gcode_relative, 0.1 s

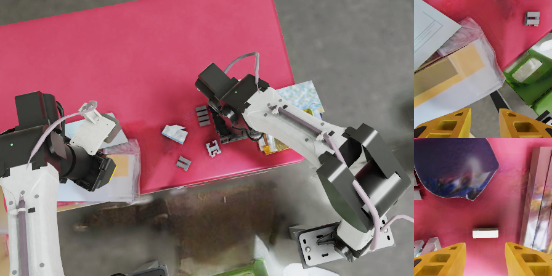R 290 -77 35, -1 -1 -100, 0 -100 1, 32. L 260 213 155, 0 -25 -97, -64 -74 20, 22. Camera 111 36 959, 19 -5 -98, -23 -97 0

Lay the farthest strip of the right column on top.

T1 G91 G1 X-0.4 Y0.2 Z-2.7 A0.0 B0.0 C0.0 S31.2
T2 G91 G1 X0.0 Y0.0 Z0.0 A0.0 B0.0 C0.0 S22.1
